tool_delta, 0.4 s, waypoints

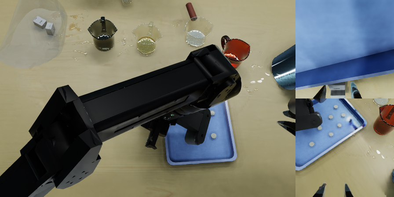R 280 593 219, -56 73 40, 58 -1 82, 20. L 24 696 265, -43 89 14, -33 -1 -94, 28. Camera 711, 4 92 40, 100 -4 0

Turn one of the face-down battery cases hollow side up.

R500496500502501500501 L501499505500500499480
